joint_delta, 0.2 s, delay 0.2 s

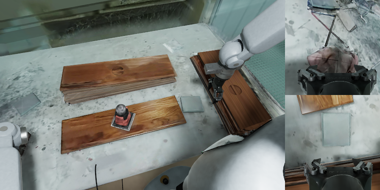R joints -119 -53 31 114 82 -25 -11, 317 -356 86, -3 -4 -100, 88 -48 0, 89. L joints 44 -34 -5 -71 -120 -3 -59, 578 629 73, 42 45 -79, 91 -22 36, 102. Camera 88 196 809, 49 -27 -83, -50 -87 -1

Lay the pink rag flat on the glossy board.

R500500500500500500500501 L378517626570428457366501
